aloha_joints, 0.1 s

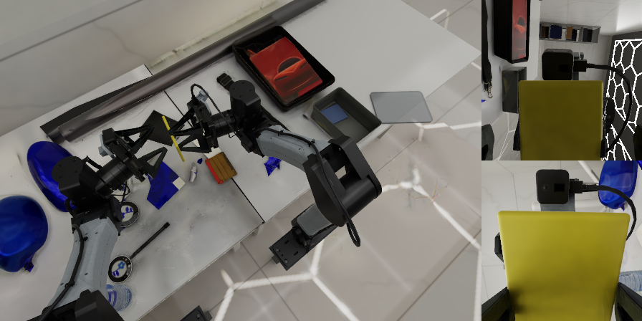R joints -1 87 48 38 -75 90, 354 -70 265, 26 96 -1, -3 0 -100, 70. L joints -14 97 61 32 65 -91, 383 -22 265, 20 -98 -4, 9 -2 100, 93. Camera 9 0 810, 35 -26 -90, -60 -80 0
[-0.243, 1.700, 1.061, 0.556, 1.130, -1.580, 0.95, -0.009, 1.524, 0.840, 0.657, -1.315, 1.568, 0.71]

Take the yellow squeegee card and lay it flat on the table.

[-0.265, 1.735, 1.053, 0.655, 1.132, -1.633, 0.93, -0.009, 1.524, 0.840, 0.657, -1.315, 1.568, 0.60]
